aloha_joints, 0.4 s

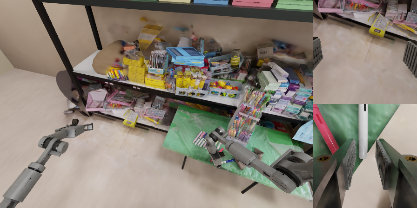R joints -69 96 75 -54 -4 73 110, 461 -366 32, 7 -37 -93, -98 -20 1, 22. L joints 74 103 -95 -80 8 43 -19, 613 443 230, 75 0 -66, 1 -100 2, 81. Torso joints 103. Base. Camera 60 0 957, 71 1 -71, 0 -100 -1
[1.294, 1.801, -1.659, -1.388, 0.147, 0.752, -0.327, 1.00, -1.209, 1.668, 1.309, -0.937, -0.076, 1.275, 1.916, 0.28, 0.103, 0.000, 0.000, 0.000]

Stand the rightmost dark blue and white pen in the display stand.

[1.294, 1.801, -1.659, -1.388, 0.147, 0.752, -0.327, 1.00, -1.193, 1.672, 1.290, -0.888, -0.062, 1.243, 1.938, 0.28, 0.103, 0.000, 0.000, 0.000]
